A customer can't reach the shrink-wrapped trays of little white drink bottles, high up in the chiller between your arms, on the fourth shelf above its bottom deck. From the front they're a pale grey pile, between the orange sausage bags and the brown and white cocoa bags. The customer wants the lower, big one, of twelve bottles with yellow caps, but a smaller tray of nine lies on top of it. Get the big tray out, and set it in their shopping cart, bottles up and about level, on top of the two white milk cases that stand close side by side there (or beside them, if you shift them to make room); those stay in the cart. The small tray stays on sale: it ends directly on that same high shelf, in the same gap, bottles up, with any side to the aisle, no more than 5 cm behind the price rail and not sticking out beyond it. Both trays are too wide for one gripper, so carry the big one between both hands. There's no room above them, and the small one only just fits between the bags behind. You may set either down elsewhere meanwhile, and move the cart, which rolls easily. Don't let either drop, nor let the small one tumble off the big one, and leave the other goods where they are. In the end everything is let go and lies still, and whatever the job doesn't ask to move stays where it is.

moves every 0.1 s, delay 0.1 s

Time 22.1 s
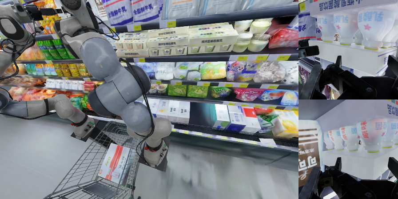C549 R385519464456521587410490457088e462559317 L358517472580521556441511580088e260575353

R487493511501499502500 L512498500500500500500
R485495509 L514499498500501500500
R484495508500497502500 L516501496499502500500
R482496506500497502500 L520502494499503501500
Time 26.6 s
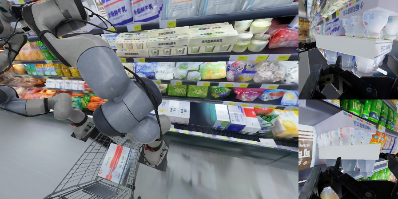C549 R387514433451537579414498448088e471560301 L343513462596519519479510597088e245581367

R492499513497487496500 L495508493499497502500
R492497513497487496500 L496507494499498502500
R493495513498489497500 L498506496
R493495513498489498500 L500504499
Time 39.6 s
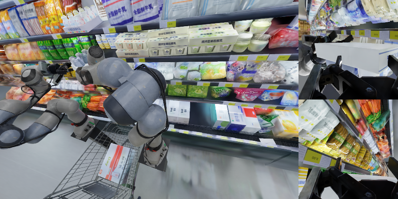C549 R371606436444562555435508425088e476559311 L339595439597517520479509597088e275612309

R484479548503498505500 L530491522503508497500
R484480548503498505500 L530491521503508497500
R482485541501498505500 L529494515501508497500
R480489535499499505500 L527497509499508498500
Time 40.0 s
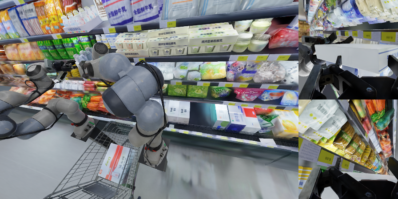C549 R374607446444561555435508425088e474558316 L342596448596518519479509597088e271600316

R477492526498499505500 L524498501498508498500
R475492521497499505500 L522498494498507498500
R477491517497500506500 L519500492498506498500
R480489515497501506500 L517502491498506498500
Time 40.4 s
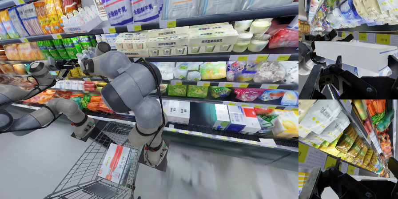C549 R375611450443563553435505424088e473558320 L343597453596519518479512597088e270593322

R483486514498503506500 L515502491499505498500
R487485514499505506500 L512502493499504498500e505495502
R489485513499507506500 L510502495499503498500e506494501
R489484513499507505500 L510502495499503498500
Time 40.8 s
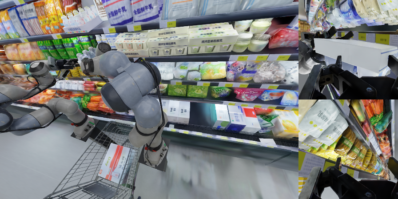C549 R374613450443564551434502425088e472558321 L343597454596519518479513597088e270592322

R492485512499507504500 L508502496
R494486512500508504500 L505502498500502499500
R495485512500507504500 L506501497
R494485512501506504500 L506501497
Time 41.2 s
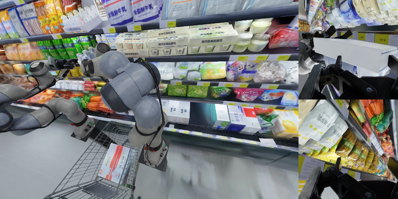C549 R374613450445565552431500427088e472558321 L343597454596519518479513597088e270592322

R494484512502504504500 L506501497
R494483513502504504500 L506501497
R494483513502503504500 L506501496
R494483512502503504500 L506501497
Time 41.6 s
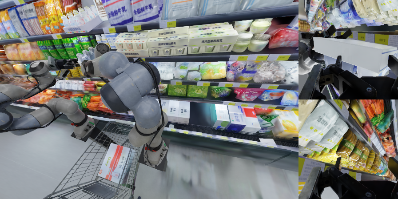C549 R374614450446565553430499428088e472558321 L343597454596519518479514597088e270592323

R493483512502503504500 L506501496
R493484511502503503500 L506501496
R493484511502503503500 L506501496
R493484511502503503500 L506501496
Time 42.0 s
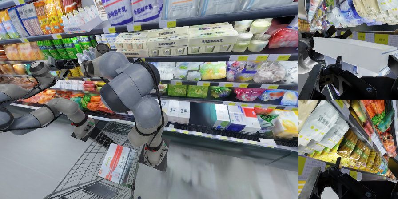C549 R374613450446565553430500429088e471558321 L343597454597518518479514597088e272591323

R493484511502502504500 L506501496
R493484511502502504500 L506501495
R494483510502502504460 L509501498
R495482509502502503460 L511501501
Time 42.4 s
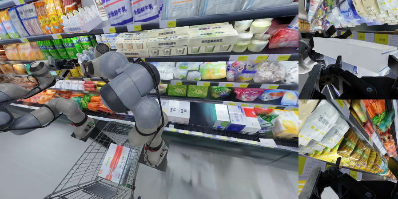C549 R374613450446565553430500429088e471558320 L343597454597518518479514597088e272590323

R496481509502502503460 L514501504
R496480508502502503460 L518500503
R496480508502502503460 L521499503500503499500
R496480507502502503460 L522499504500503499500
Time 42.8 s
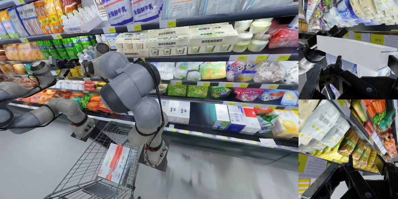C549 R375612450446565554429500429041e472558320 L343597458596518520477514596088e272588325

R495481506501501503465 L523499504501504499500
R495482506501501502481 L523499505501504500500
R494483506501501502492 L523499506501504500500
R493484506 L523500507501503500500
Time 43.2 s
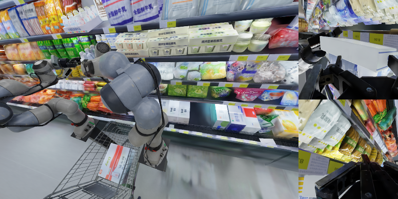C549 R376611451446564555429500430001e472558320 L346597460596518520478514596088e272585328

R492485509 L522500509501503500500
R492486512 L521501510501503500500
R491486517 L519501512500503501500
R491486522 L518501513500503501500
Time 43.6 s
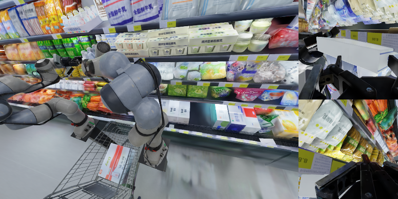C549 R377611451447564555428500431000e472558320 L349597463597518519478514597088e272582332

R490486522 L515501510
R489486524 L514501511
R488487525502498502500 L513501510
R487487525502498502500 L512501509
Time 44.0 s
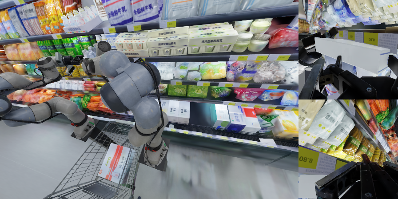C549 R378611454447564555427499431000e472558321 L351598467597519518479514597088e271578336

R486486522502498502500 L511500506
R485486522502498502500 L511500506
R485486521502498503500 L511500505
R486486522502498503500 L511500506
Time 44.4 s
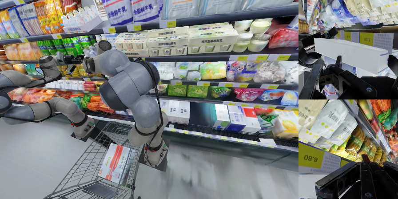C549 R379611457447564556427500431000e471558323 L352598470596520518479514597088e272576339

R486486522502498503500 L511500504501503499500
R485486519502498503500 L510500502501503499500
R484486517501498503500 L509500500501503499500
R483486514501498503500 L509499498
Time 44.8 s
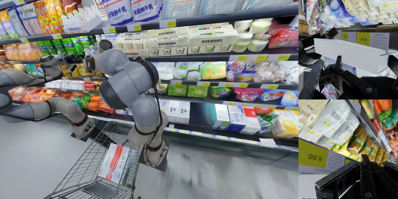C549 R379611459447564556427500431000e470558324 L353598472596520518479514597088e272574342

R483486513501498502500 L509499496
R483486513502498502500 L509499495
R484486512502498503500 L508499495
R484486512502498503500 L509499495
R484486512502498503500 L509499495
R485489510502498503500 L505500497501501499500
R486493507501498503500 L502501499501500500500
R488497504501498503500 L497502501502499501500
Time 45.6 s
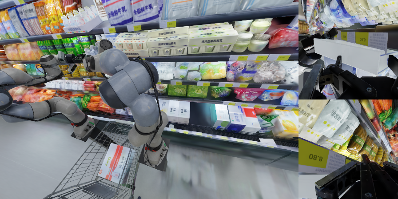C549 R379611459447564556427500431000e470558324 L353598472596520518479514597088e272574342

R490501501501498503500 L493503504502497501500
R494500494502498502500 L486502506502497501500
R500499489502498502500 L479501509502497501500
R507498479 L472499506502497501500
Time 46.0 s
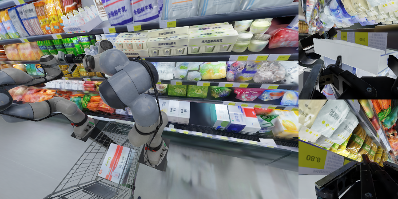C549 R379611459446563556428499431000e470558324 L352598473596520519479513597088e272574342

R514496469 L468496502502498502500
R516489461500499502500 L465491488502497502500
R515483455500500502500 L464487476501497502500
R511483460 L468486473500496502500
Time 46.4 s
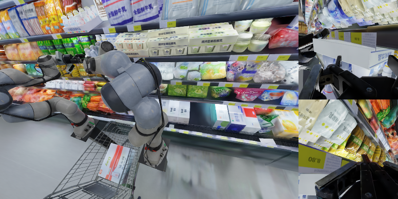C549 R381610453445562556428499431000e473558319 L346598473596521519478512597088e273575341

R509482461500502502500 L469482464500495501500
R509482464 L470481458500495501500
R508484468499503501500 L474484457500495501500
R506472470500505502500 L477477453499492502500
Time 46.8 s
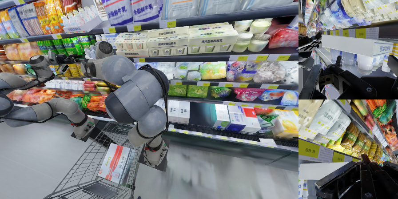C549 R382603443444559558427498432000e478559309 L338593467595523521476513596088e275579333

R505461472500507503500 L481470452499490503500
R503447481501510504500 L492459458498488505500
R502439489501511505500 L502452466498486506500
R499432499501512506500 L509446475497485507500
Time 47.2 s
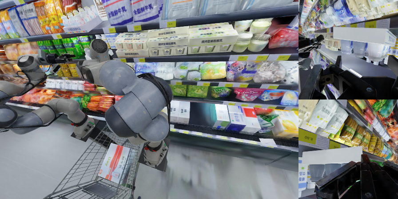C549 R382591436446556563422496437000e479561300 L334584456593525526470515594088e281588322

R497430506501512506500 L512443483497484507500
R495430511501513507500 L511441489497484507500e514511489
R494431514501513507500 L510440493497483506500e512504495
R496432516501512506500 L506438498498484506500
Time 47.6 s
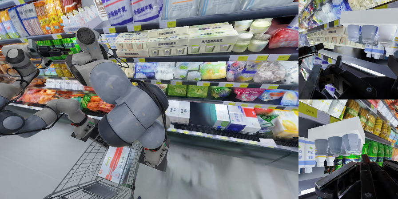C549 R382570436450549571416492447000e474562294 L341568450588534535458517589088e288592317

R497434519501511506500 L502437503498484505500
R499437523500510505500 L497437512498485505500
R499439527500509505500 L494437522498486504500
R498450528499507504500 L491446526498488504500
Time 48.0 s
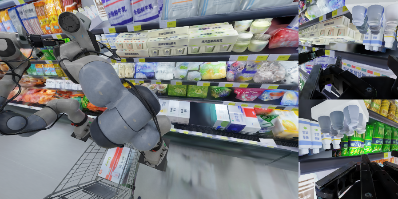C549 R382550438456543579411488457000e468563294 L345552448581539543448517584088e292589318

R497460527499505504500 L490454525499490503500
R496476522498502503500 L489469518499493502500
R496488517498501502500 L487480511500494501500
R496496513 L486487505500495501500
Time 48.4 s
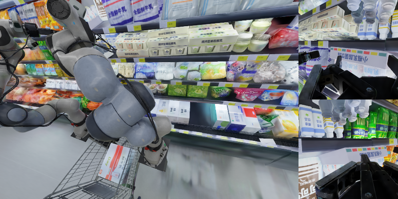C549 R383539442459541581409485461000e465561298 L347541454578542546443517581088e294582324

R497499510 L486491501501495500500
R497499508 L486491499501495500500
R497499508 L486492499501495500500
R497499508 L487492499501496500500
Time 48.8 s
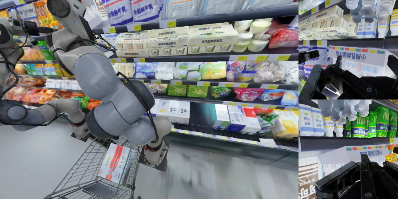C549 R382538443459541581409485461000e464561299 L346540455577543547442517580088e295580326

R498499506 L490494498501497499500
R499499504 L494497498
L497500498
L500501498
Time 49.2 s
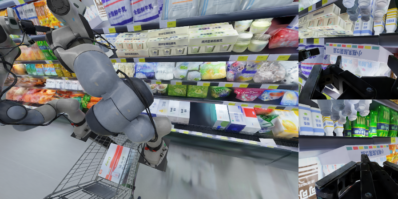C549 R382538445459542581409484462000e464561302 L343538455576543549440516578088e294580326

R500500498 L501502497
R500501497 L501502497
R501501498 L501502497
R501501498 L501503498
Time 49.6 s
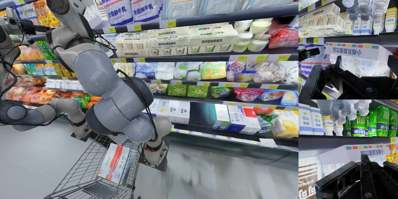C549 R381538446458542581409484462000e464561302 L343537455576542550439516578088e294581325

R502501498 L501503499
R502501498 L502503499
R502501498 L502501500
R502501498
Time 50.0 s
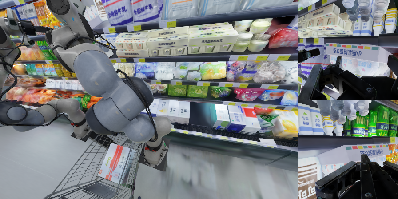C549 R381538445458542581409484461000e464561302 L343538455575542550439516578088e294581325

R502501498
R502501498
R502501498
R502501498
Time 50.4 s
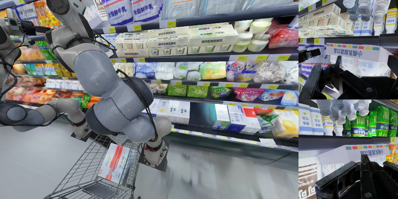C549 R381538445458542581409484461000e464561302 L343538455576542550440516578088e294581325

R502501498
R502501498
R502501499
R501501499
hold
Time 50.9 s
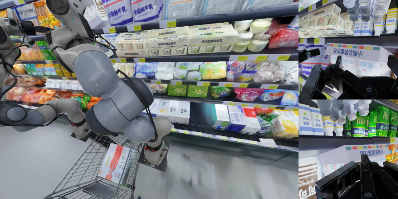C549 R381538445459542581409484462000e464561302 L343538455576542550440516578088e294581325

hold
hold
hold
R500501505499500500540 L502501505
R500502509499500500540 L504502509
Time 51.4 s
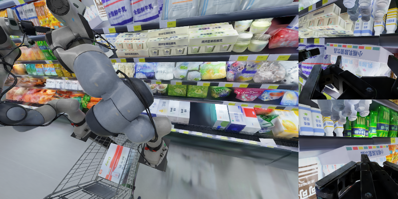C549 R382538445459542581409484462001e464561301 L343538455576542550440516578088e294581325

R500504514499500500540 L506504514
R499505519500500500540 L508505518
R498506522500500500540 L509506522500501500500
R496505525500499500540 L509505523
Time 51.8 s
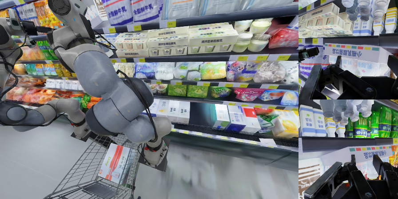C549 R383539446460543581408484463045e464561302 L344539456575542551439516577088e294581325

R494504527500499500536 L510505524501503500500
R493502528501499500524 L510504524501503500500
R492500529502499501511 L510504524501503500500
R490497529 L511503523501503500500
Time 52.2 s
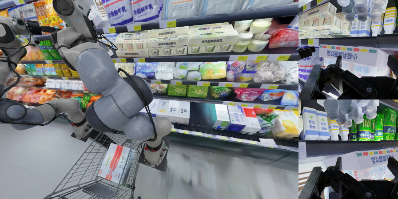C549 R385543451461544581408485464088e463560304 L346541461575543551438516577088e294579328

R489496528 L511501522501503499500
R488496528 L512500521501503499500
R487495527 L512498520501503498500
R487494527 L512497519501503498500
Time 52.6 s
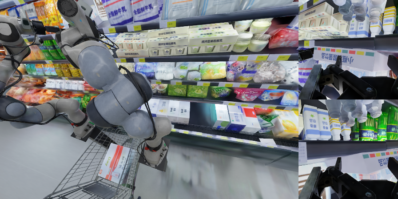C549 R385544456462544581408485465088e463560308 L349543466574544551438515577088e294577330

R484493523 L513495515501503498500
R482493520 L513494512501503498500
R481492517 L513493509501503498500
R480492516 L513493507501503498500
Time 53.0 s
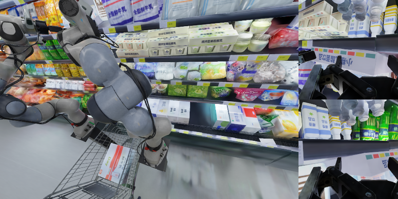C549 R384545459462544581408485465088e463559311 L351544468574544550439515577088e294575332

R481492514501498502500 L513492505501503498500
R481492513501497502500 L513492504501504498500
R479491511501496502500 L515491502501505498500
R477491509501495503500 L517490499500506497500
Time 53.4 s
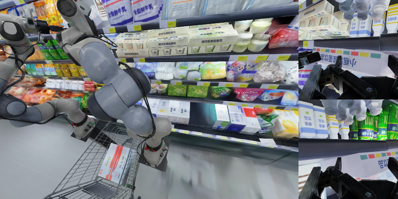C549 R381544460461544581408485464088e462559313 L353544468575544550439515578088e295575332

R476491508502495503500 L522490497500507497500
R474491507502494503500 L525489494500508497500
R474491501502495503500 L521489490500508497500
R470491496502495503500 L520489484500509497500
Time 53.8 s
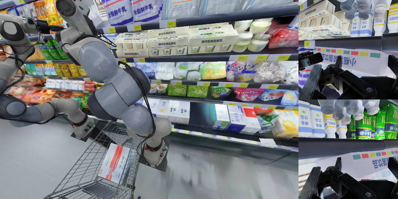C549 R379544460460544581408485463088e462559314 L354543468575544550440515578088e294575332

R468491490501496503500 L518488479500509497500
R465490484501496504500 L516488473500510497500
R462490479501497504500 L512488468500511497500e486504496
R459490475501497503500 L510488464500513497500e484506495
R456492477501500503500 L506488466500515497500
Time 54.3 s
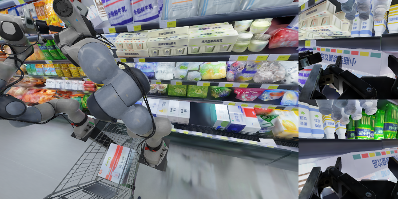C549 R378543458461544581408485464088e461559313 L353543466576544549440516579088e294575332

R454493480501502503500 L504489470501518498500
R453493484501504504500 L502489474501519498500
R453492488501504504500 L501490478501520499500
R453493491500504504500 L501490482500520499500
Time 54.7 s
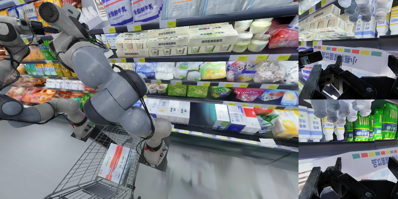C549 R372543453468543585405486472088e458560311 L348542463580542543447516583088e289576332

R454493493499503504500 L502491486500520499500
R458493495499503505500 L506491489500520500500
R462494497499503505500 L509492491500520500500
R467494499498503506500 L513492492500520500500
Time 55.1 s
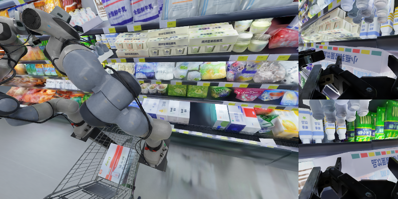C549 R366543450479542588402487483088e454561311 L343542462585542534457516589088e284574335

R471494501498502506500 L515492493500520500500
R474494501497502506500 L517492493500520500500
R476494502497502506500 L519492493500520499500
R477494502497500506500 L520492493500517499500
